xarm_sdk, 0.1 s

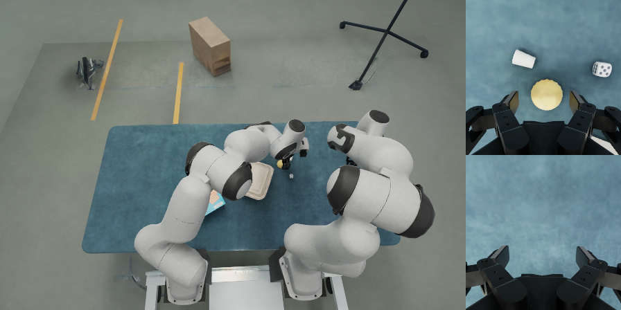R 408 -482 161, -1 -1 -100, -99 12 1, 85. L 475 -228 33, 2 0 -100, -100 -1 -2, 66. Camera -111 46 1215, 47 -1 -88, -3 -100 0
right.set_servo_cartesian([407.5, -482.4, 161.0, 179.2, -0.5, -96.6])
right.set_gripper_position(848)
left.set_servo_cartesian([474.9, -227.5, 33.4, -179.1, 0.1, -89.6])
left.set_gripper_position(659)

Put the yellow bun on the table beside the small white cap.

right.set_servo_cartesian([407.5, -482.4, 161.1, 179.4, -0.5, -96.6])
right.set_gripper_position(850)
left.set_servo_cartesian([463.1, -214.2, 109.8, -180.1, 0.5, -89.7])
left.set_gripper_position(789)
